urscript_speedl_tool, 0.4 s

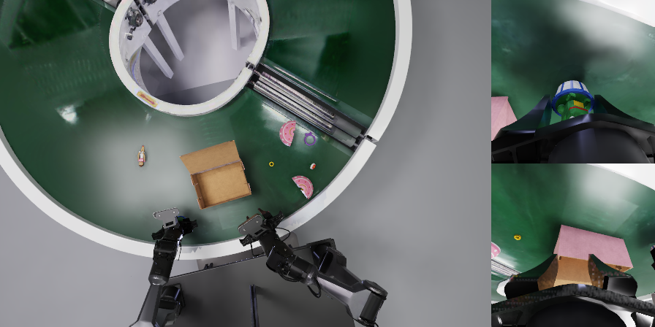R 38 1043 -137, -28 87 40, -82 0 -57, 41. L -237 1138 -173, -11 95 28, -96 -3 -27, 46. Camera 1189, 1 100 4, 100 -1 0

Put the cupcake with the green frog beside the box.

speedl(in_tool([0.000, 0.000, 0.000, 0.00, 0.00, 0.00]), a=5) # right
rq_move(127) # right
speedl(in_tool([0.026, -0.041, -0.002, 0.00, 0.00, -0.01]), a=5) # left
rq_move(125) # left
